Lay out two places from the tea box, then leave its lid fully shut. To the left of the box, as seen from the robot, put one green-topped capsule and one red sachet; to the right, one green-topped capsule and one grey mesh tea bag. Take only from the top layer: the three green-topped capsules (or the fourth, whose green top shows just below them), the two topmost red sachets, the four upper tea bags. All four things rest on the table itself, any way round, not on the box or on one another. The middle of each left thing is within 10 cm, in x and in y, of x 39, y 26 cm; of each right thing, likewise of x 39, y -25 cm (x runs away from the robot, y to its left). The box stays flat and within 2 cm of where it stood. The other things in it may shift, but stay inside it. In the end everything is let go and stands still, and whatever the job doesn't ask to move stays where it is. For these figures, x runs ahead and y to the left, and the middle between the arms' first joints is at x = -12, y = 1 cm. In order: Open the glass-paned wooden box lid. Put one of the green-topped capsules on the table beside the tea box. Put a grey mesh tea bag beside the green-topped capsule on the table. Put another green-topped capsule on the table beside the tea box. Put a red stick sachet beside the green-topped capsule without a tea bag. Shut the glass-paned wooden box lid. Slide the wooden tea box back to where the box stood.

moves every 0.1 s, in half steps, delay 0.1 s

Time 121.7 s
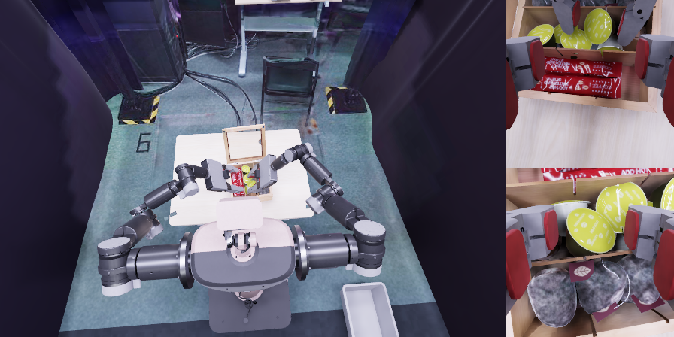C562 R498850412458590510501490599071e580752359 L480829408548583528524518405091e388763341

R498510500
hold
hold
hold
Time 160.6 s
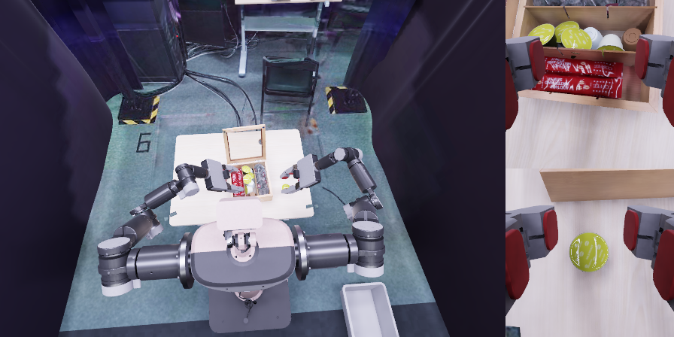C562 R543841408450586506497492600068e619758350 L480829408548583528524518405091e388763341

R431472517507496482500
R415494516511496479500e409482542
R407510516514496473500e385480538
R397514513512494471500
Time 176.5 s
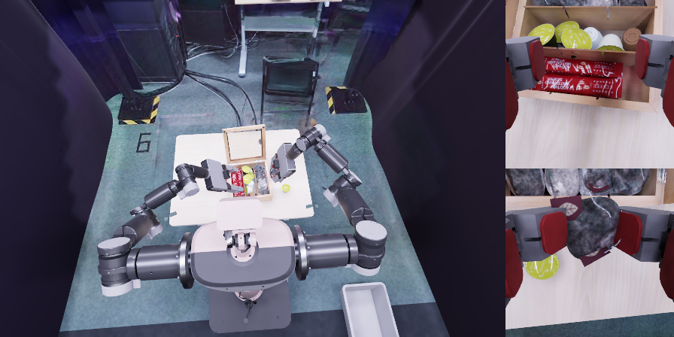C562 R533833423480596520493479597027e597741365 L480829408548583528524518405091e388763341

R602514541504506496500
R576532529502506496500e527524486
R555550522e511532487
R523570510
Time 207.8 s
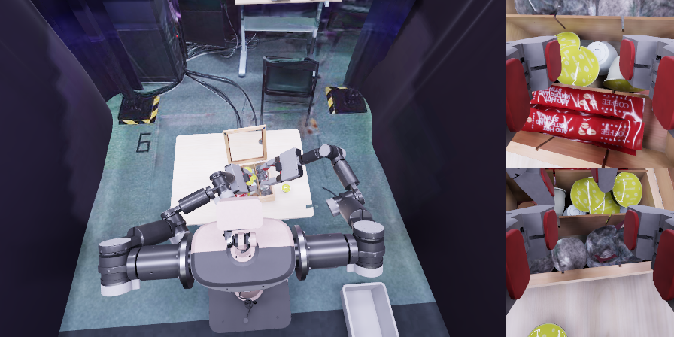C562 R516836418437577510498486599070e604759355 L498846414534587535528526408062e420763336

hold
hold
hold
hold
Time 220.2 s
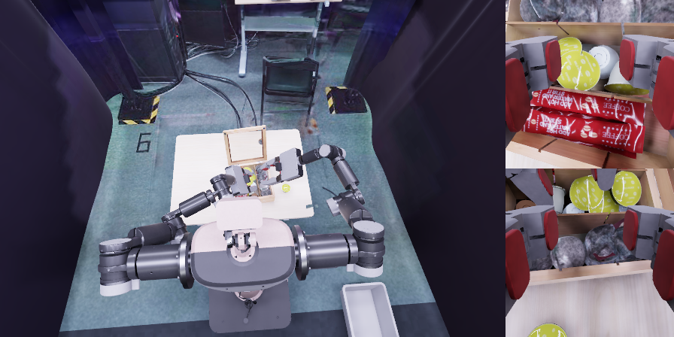C562 R516836418437577510498486599070e604759355 L499845413534586538527530409062e420766334

hold
hold
hold
hold
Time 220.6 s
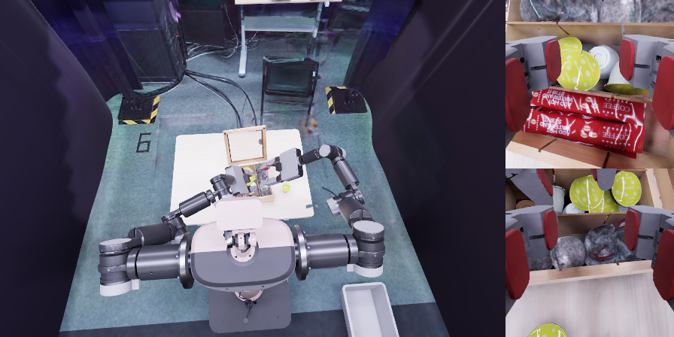C562 R516836418437577510498486599070e604759355 L499845413534586538527530409062e420766334

hold
hold
hold
hold
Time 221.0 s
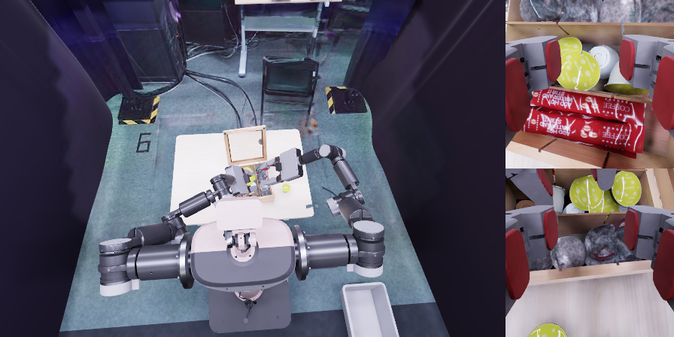C562 R516836418437577510498486599069e604759355 L499845413534586538527530409062e420766334

hold
hold
hold
hold
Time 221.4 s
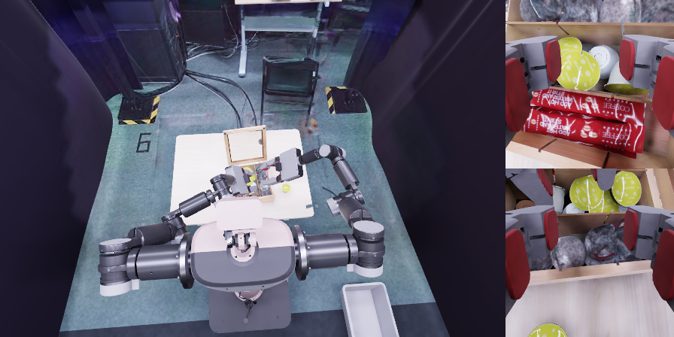C562 R516836418437577510498486599068e604759355 L499845413534586538527530409062e420766334

hold
hold
hold
hold
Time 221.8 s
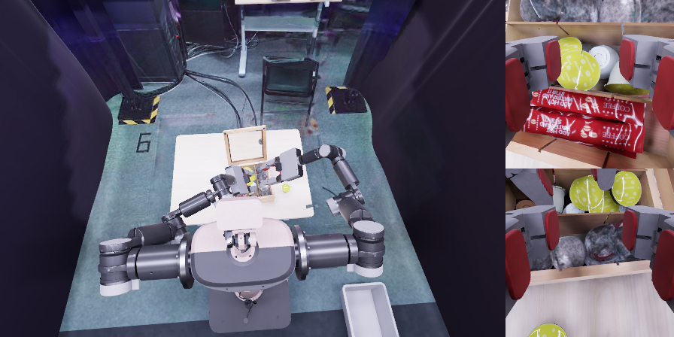C562 R516836418437577510498486599069e604759355 L499845413534586538527530409062e420766334

hold
hold
hold
hold
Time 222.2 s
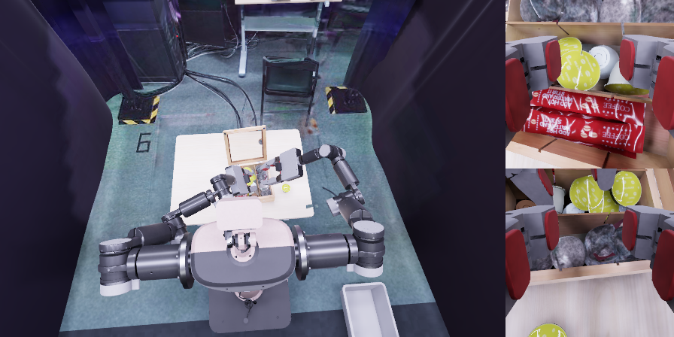C562 R516836418437577510498486599069e604759355 L499845413534586538527530409062e420766334

hold
hold
hold
hold
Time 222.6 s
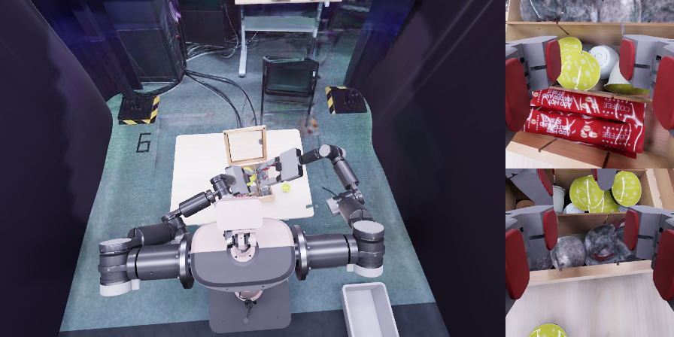C562 R516836418437577510498486599070e604759355 L499845413534586538527530409062e420766334

hold
hold
hold
hold
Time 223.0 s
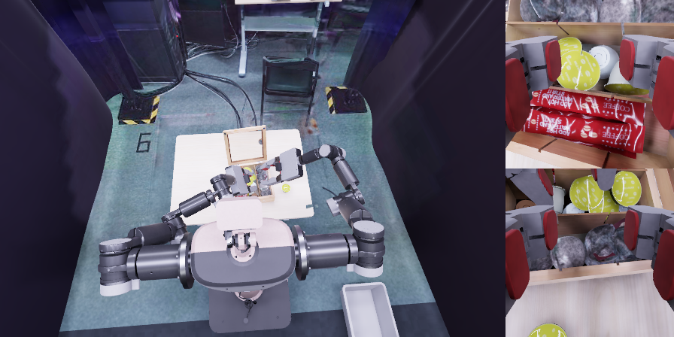C562 R516836418437577510498486599069e604759355 L499845413534586538527530409062e420766334

hold
hold
hold
hold
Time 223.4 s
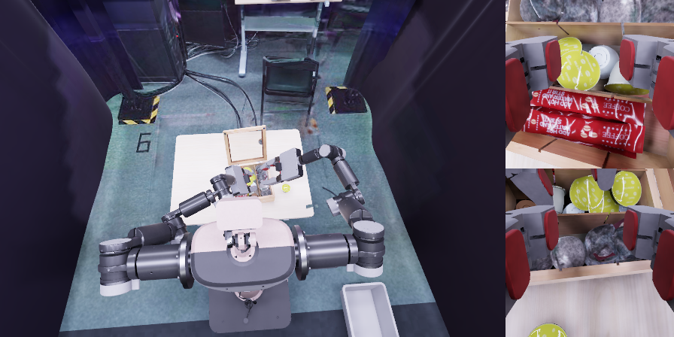C562 R516836418437577510498486599068e604759355 L499845413534586538527530409062e420766334

hold
hold
hold
hold
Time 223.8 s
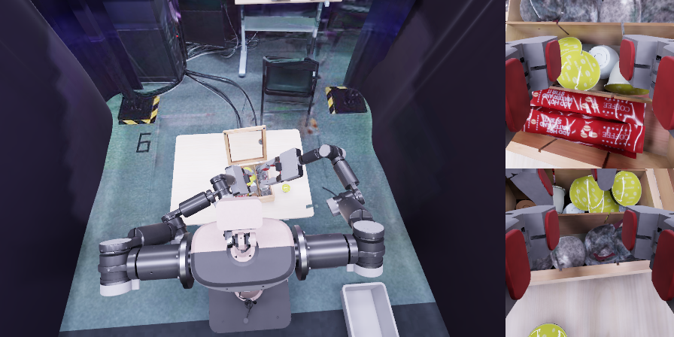C562 R516836418437577510498486599069e604759355 L499845413534586538527530409062e420766334

hold
hold
hold
hold
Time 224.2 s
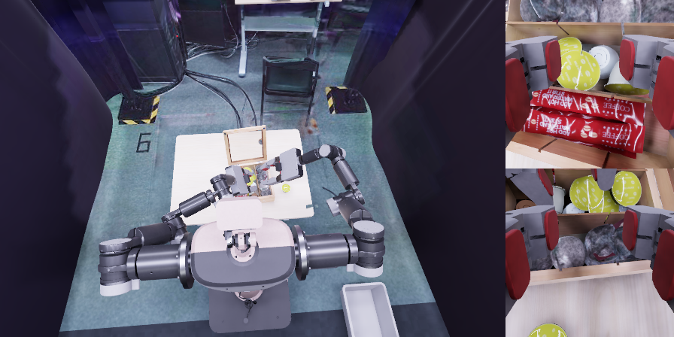C562 R516836418437577510498486599070e604759355 L499845413534586538527530409062e420766334

L500502504502500500500
L499504508504498500500
L499506508504498502500
L499508508504498502500
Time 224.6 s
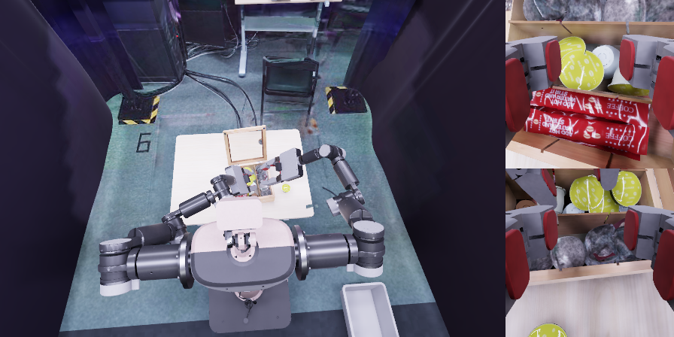C562 R516836418437577510498486599070e604759355 L497846415532586540528532410062e420766333

L499510508
L500510506
L500510506
L500510504
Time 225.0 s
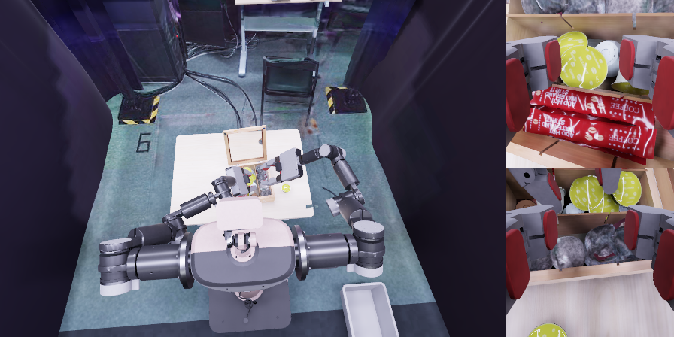C562 R516836418437577510498486599068e604759355 L498849416532585541528533410062e421766333

L500508506
L499508508
L497506508
L497504508
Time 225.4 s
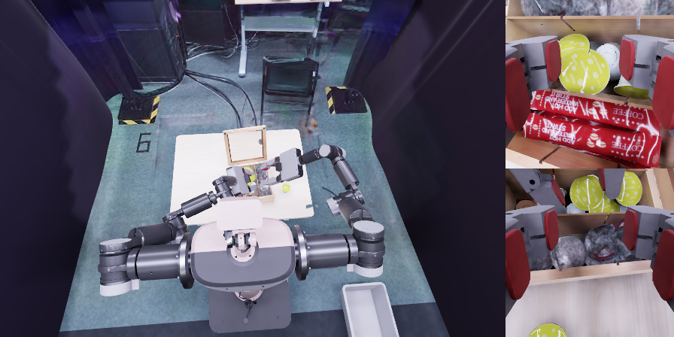C562 R516836418437577510498486599068e604759355 L499849417532585542528533410062e421765333

L499502508
L497504510
L497504510
L497502508
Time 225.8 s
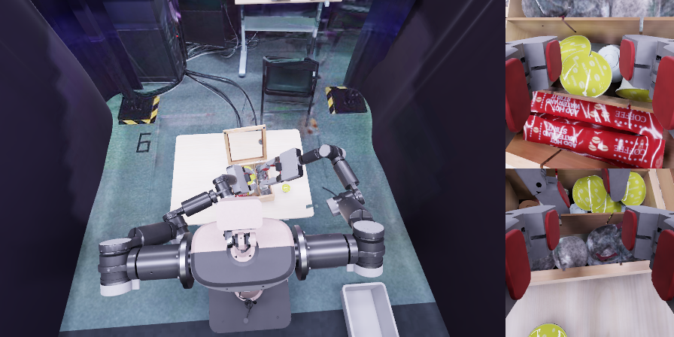C562 R516836418437577510498486599069e604759355 L499850419533585542528533410062e422764334

L500500504
hold
hold
hold
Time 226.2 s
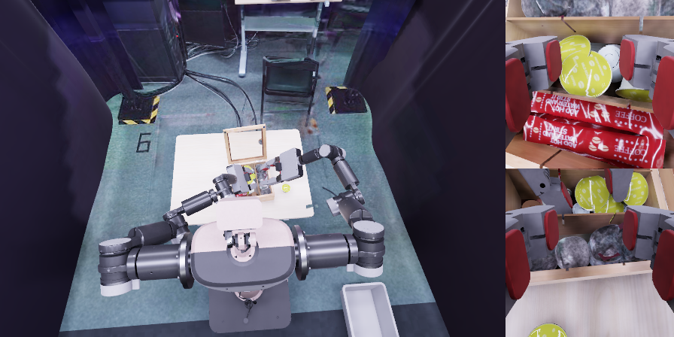C562 R516836418437577510498486599070e604759355 L499850420533585542528534410062e422763335

hold
hold
hold
hold
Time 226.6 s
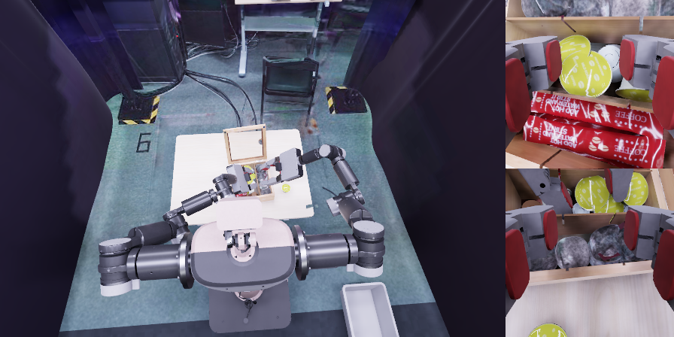C562 R516836418437577510498486599070e604759355 L499850420533585542528534410062e422763335

hold
hold
hold
hold
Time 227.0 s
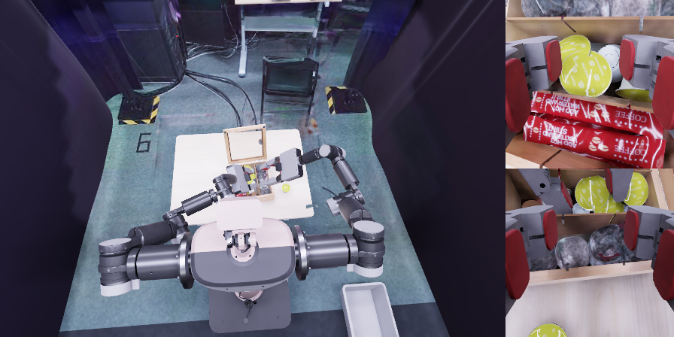C562 R516836418437577510498486599069e604759355 L499850420533585542528534410062e422763335

hold
hold
hold
hold
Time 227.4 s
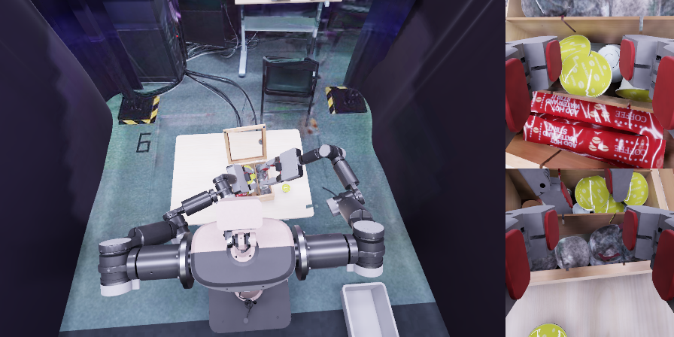C562 R516836418437577510498486599068e604759355 L499850420533585542528534410062e422763335

hold
hold
hold
hold
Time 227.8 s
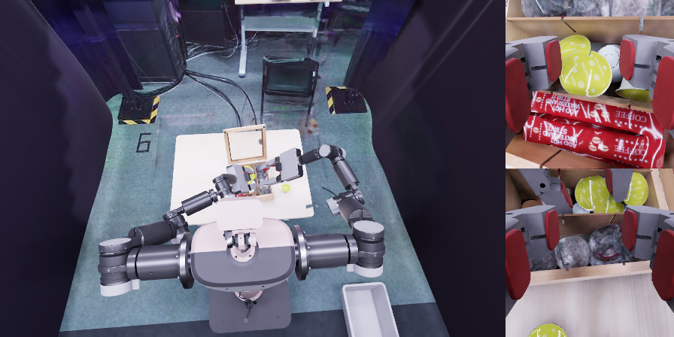C562 R516836418437577510498486599069e604759355 L499850420533585542528534410062e422763335

hold
hold
hold
hold
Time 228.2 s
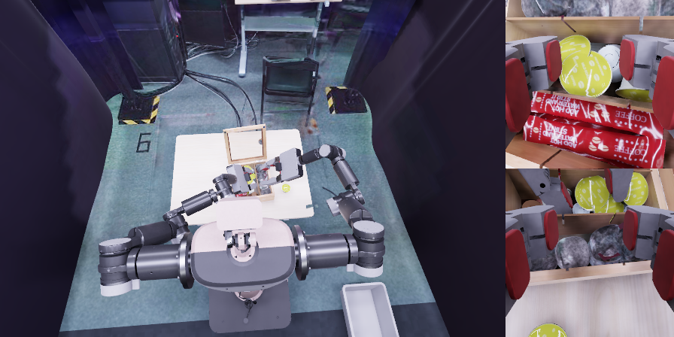C562 R516836418437577510498486599071e604759355 L499850420533585542528534410062e422763335

hold
hold
hold
hold
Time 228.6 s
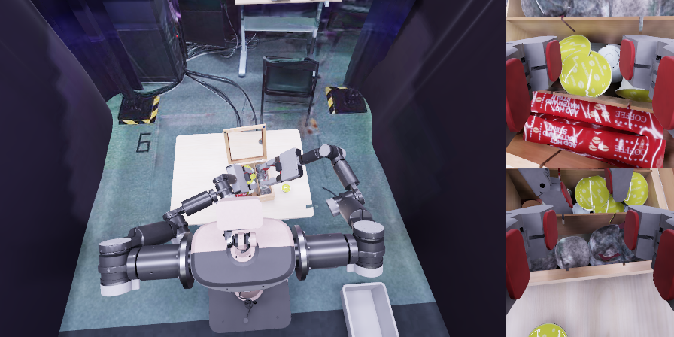C562 R516836418437577510498486599070e604759355 L499850420533585542528534410062e422763335

hold
hold
hold
hold
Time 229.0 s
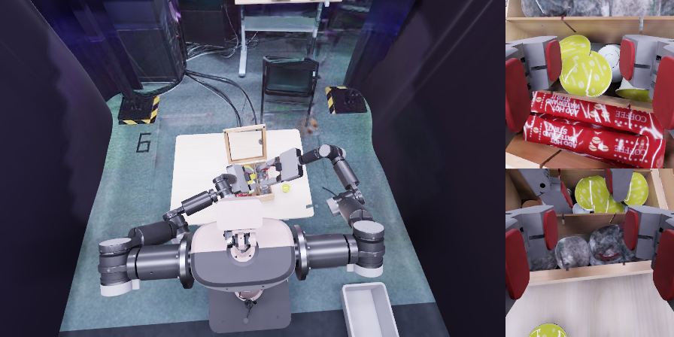C562 R516836418437577510498486599069e604759355 L499850420533585542528534410062e422763335

hold
hold
hold
hold
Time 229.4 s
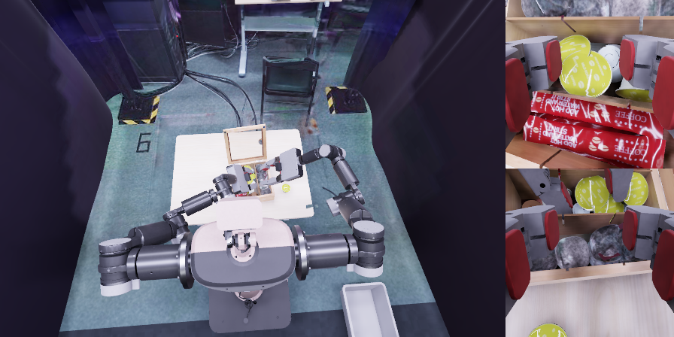C562 R516836418437577510498486599068e604759355 L499850420533585542528534410062e422763335

hold
hold
hold
hold
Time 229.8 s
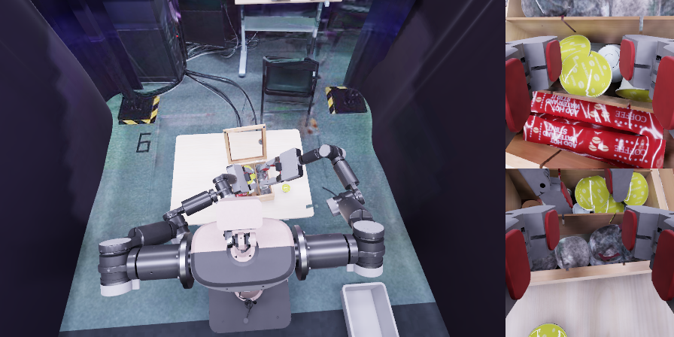C562 R516836418437577510498486599069e604759355 L499850420533585542528534410062e422763335

hold
hold
hold
hold
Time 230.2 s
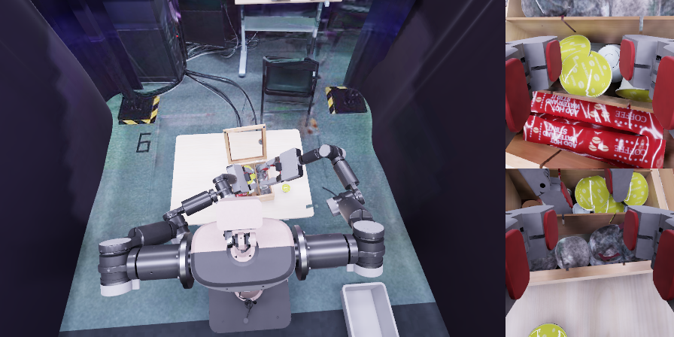C562 R516836418437577510498486599070e604759355 L499850420533585542528534410062e422763335

hold
hold
hold
hold
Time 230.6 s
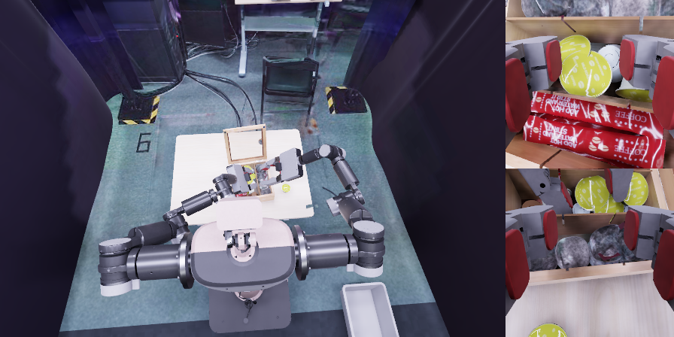C562 R516836418437577510498486599070e604759355 L499850420533585542528534410062e422763335

hold
hold
hold
hold
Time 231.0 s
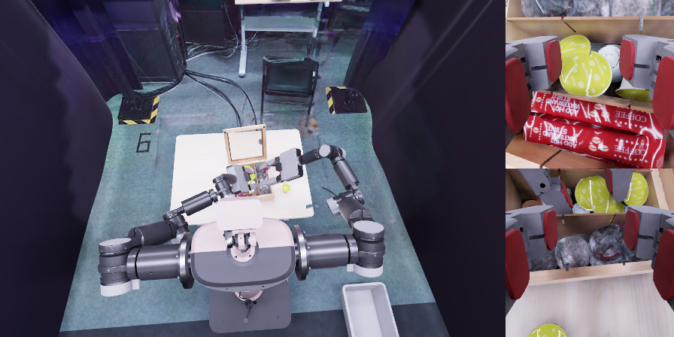C562 R516836418437577510498486599069e604759355 L499850420533585542528534410062e422763335

hold
hold
hold
hold
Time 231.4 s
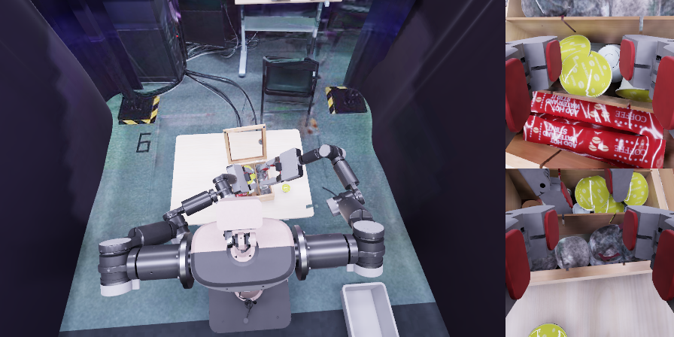C562 R516836418437577510498486599068e604759355 L499850420533585542528534410062e422763335

hold
hold
hold
hold
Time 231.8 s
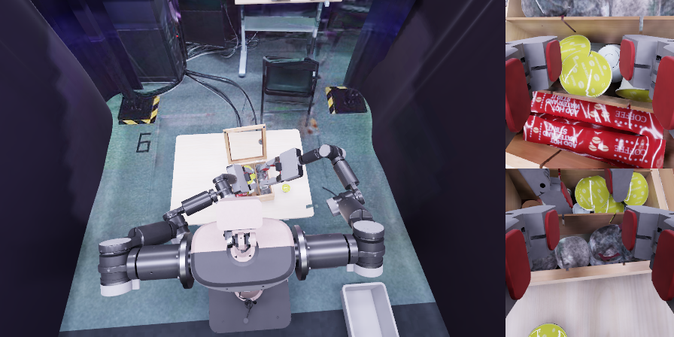C562 R516836418437577510498486599070e604759355 L499850420533585542528534410062e422763335

hold
hold
hold
hold
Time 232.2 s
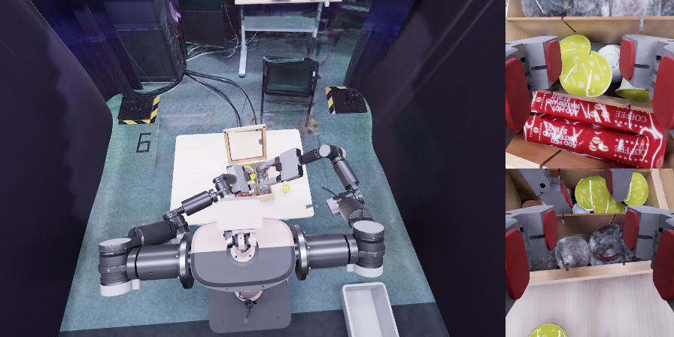C562 R516836418437577510498486599070e604759355 L499850420533585542528534410062e422763335

hold
hold
hold
hold
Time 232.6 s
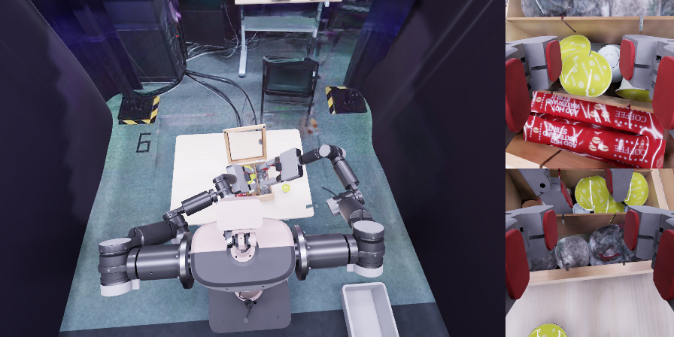C562 R516836418437577510498486599068e604759355 L499850420533585542528533410062e422763335

hold
hold
hold
hold
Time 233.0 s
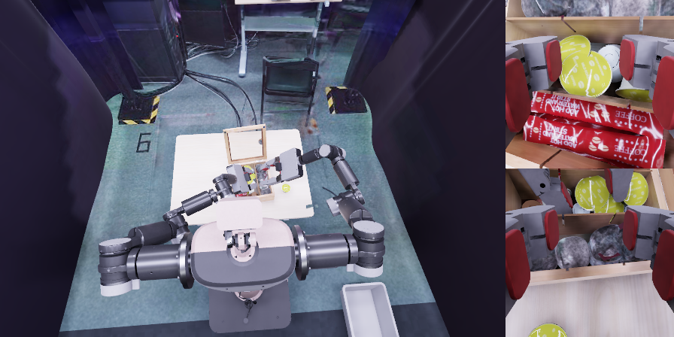C562 R516836418437577510498486599068e604759355 L499850420533585542528533410062e422763335

hold
hold
hold
hold
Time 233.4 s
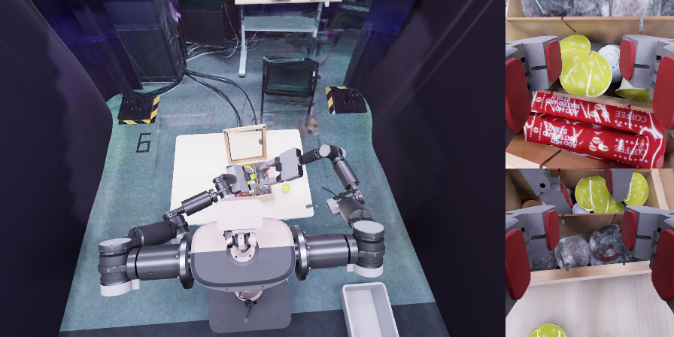C562 R516836418437577510498486599069e604759355 L499850420533585542528533410062e422763335

hold
hold
hold
hold
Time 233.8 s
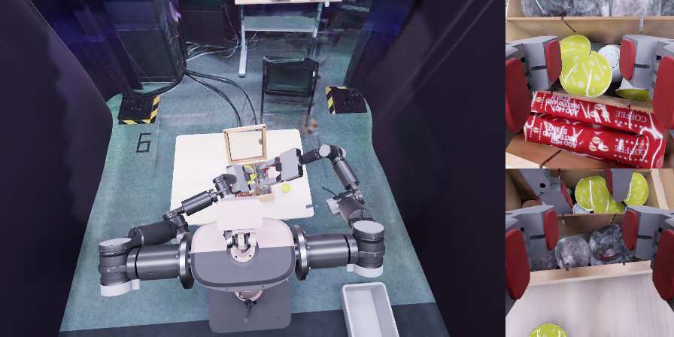C562 R516836418437577510498486599070e604759355 L499850420533585542528533410062e422763335

hold
hold
hold
hold
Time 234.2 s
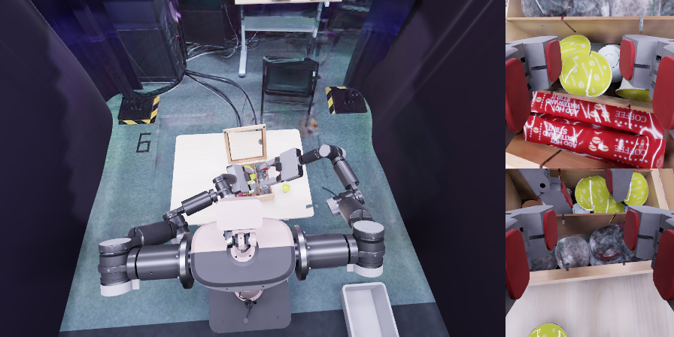C562 R516836418437577510498486599071e604759355 L499850420533585542528533410062e422763335

hold
hold
hold
hold
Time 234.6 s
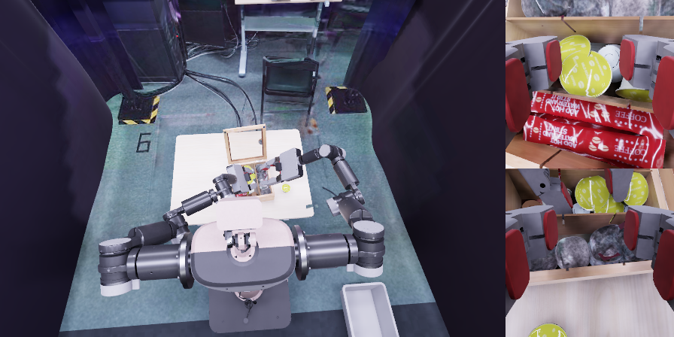C562 R516836418437577510498486599069e604759355 L499850420533585542528533410062e422763335

hold
hold
hold
hold
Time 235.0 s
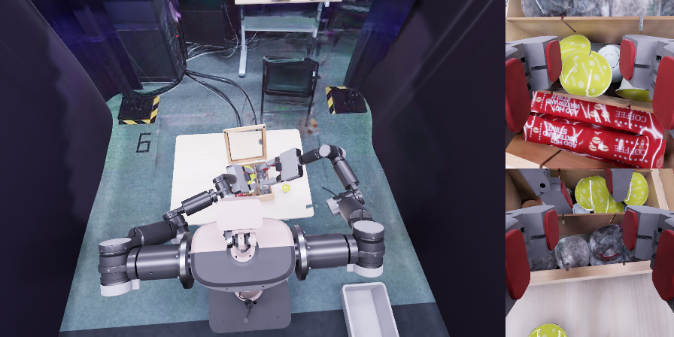C562 R516836418437577510498486599068e604759355 L499850420533585542528533410062e422763335

hold
hold
hold
hold
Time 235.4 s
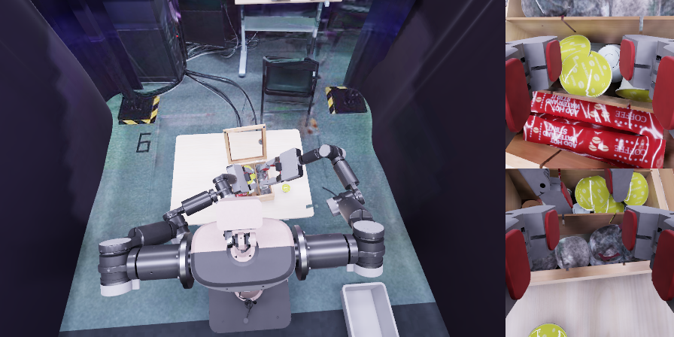C562 R516836418437577510498486599069e604759355 L499850420533585542528533410062e422763335

hold
hold
hold
hold
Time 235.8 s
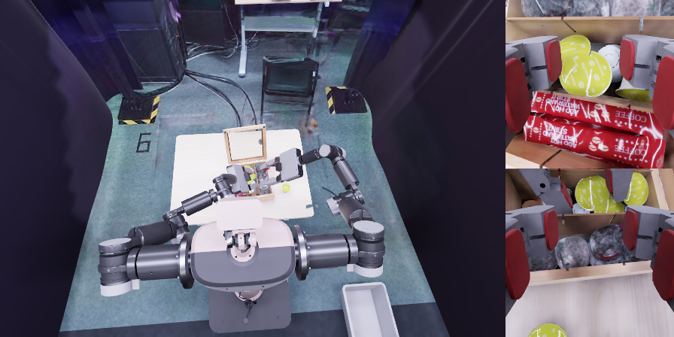C562 R516836418437577510498486599070e604759355 L499850420533585542528533410062e422763335

hold
hold
hold
hold
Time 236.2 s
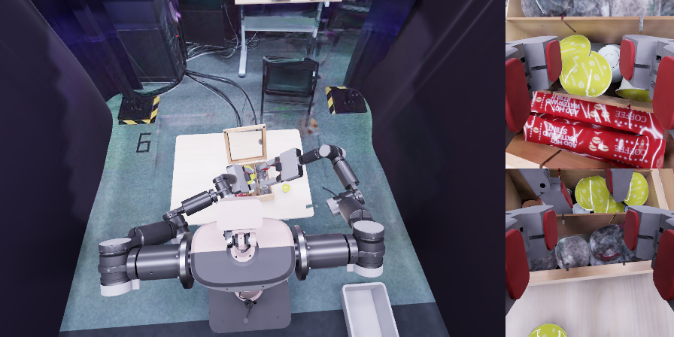C562 R516836418437577510498486599071e604759355 L499850420533585542528533410062e422763335

hold
hold
hold
hold
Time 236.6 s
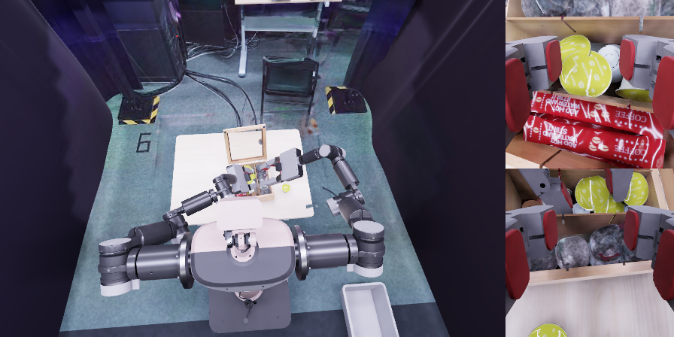C562 R516836418437577510498486599069e604759355 L499850420533585542528533410062e422763335

hold
hold
hold
hold
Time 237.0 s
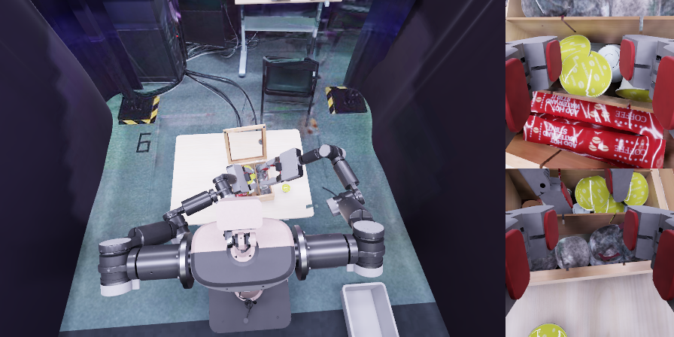C562 R516836418437577510498486599068e604759355 L499850420533585542528533410062e422763335

hold
hold
hold
hold
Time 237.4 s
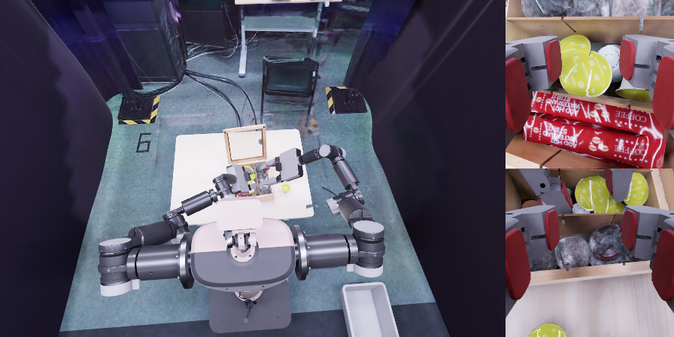C562 R516836418437577510498486599068e604759355 L499850420533585542528533410062e422763335

hold
hold
hold
hold
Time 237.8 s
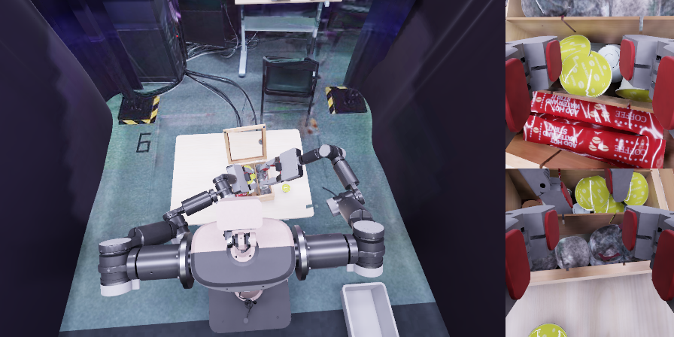C562 R516836418437577510498486599069e604759355 L499850420533585542528533410062e422763335

hold
hold
hold
hold
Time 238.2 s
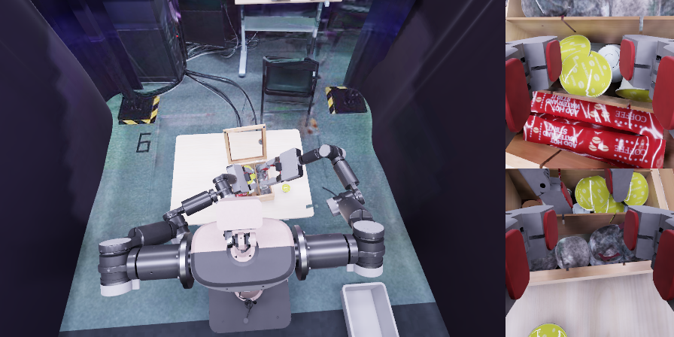C562 R516836418437577510498486599071e604759355 L499850420533585542528533410062e422763335

hold
hold
hold
hold
